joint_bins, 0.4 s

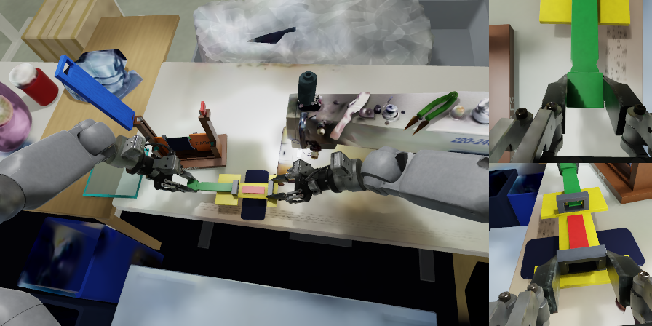R joints -152 -59 81 82 77 17 -28, 481 89 47, 3 88 -47, 100 -3 0, 42. L joints 126 45 -49 -72 -69 -25 56, 487 306 48, -2 -57 -82, -100 2 1, 30. Camera 154 -2 870, 44 18 -88, 8 -98 -16

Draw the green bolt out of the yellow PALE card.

124 126 128 124 127 131 128 0 132 130 128 130 128 127 125 0
